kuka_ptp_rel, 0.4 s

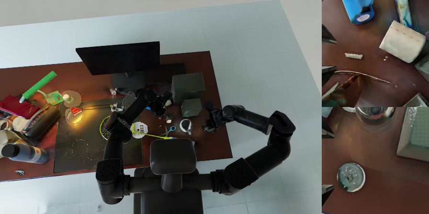R joints -77 -64 108 -105 -125 50 -43, 319 -291 102, -1 1 -100, 27 -96 -1, 73. L joints -51 7 -54 -58 94 89 52, 417 37 81, 0 -1 -100, -61 -79 1, 35. Camera 28 37 1344, 33 -1 -94, -4 -100 0

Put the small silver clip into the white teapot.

R: PTP_REL {A1 2.17, A2 -3.25, A3 -4.34, A4 1.18, A5 7.20, A6 5.44, A7 6.27}
R: GRIP(82.5)
L: PTP_REL {A1 -2.18, A2 2.01, A3 -6.23, A4 -0.92, A5 5.31, A6 -3.54, A7 -0.22}
L: GRIP(34.5)
